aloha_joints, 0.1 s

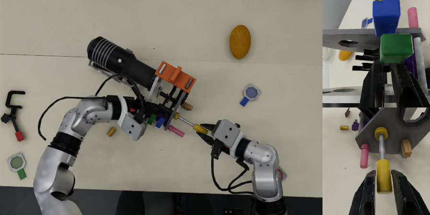R joints -16 -32 -3 -29 9 50 62, 275 -89 106, 43 76 -48, 87 -48 2, 16. L joints -56 45 -41 28 -3 -43 -53, 322 28 117, 14 -86 -49, -59 33 -74, 8. Camera 144 13 840, 25 1 -97, 3 -100 0
[-0.971, 0.780, -0.712, 0.495, -0.044, -0.748, -0.917, 0.10, -0.279, -0.555, -0.058, -0.498, 0.150, 0.865, 1.089, 0.19]

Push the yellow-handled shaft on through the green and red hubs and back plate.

[-0.971, 0.780, -0.712, 0.495, -0.044, -0.748, -0.917, 0.00, -0.279, -0.553, -0.054, -0.500, 0.151, 0.866, 1.088, 0.00]
